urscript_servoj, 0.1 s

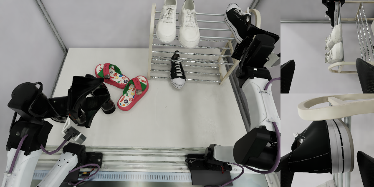R joints -13 78 72 -3 18 94, 447 -422 389, 85 -50 -15, -12 8 -99, 85. L joints -12 35 58 -24 70 90, 138 135 439, 14 -99 2, 0 -3 -100, 86. Camera -119 15 861, 51 1 -86, 2 -100 -1
servoj([-0.2242, 1.3681, 1.2594, -0.0513, 0.3102, 1.6346]) # right
rq_move(4) # right
servoj([-0.2045, 0.6111, 1.0123, -0.4106, 1.2248, 1.5716]) # left
rq_move(2) # left

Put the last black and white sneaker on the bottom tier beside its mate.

servoj([-0.2298, 1.3447, 1.1528, 0.1518, 0.3288, 1.5685]) # right
rq_move(16) # right
rq_move(0) # left
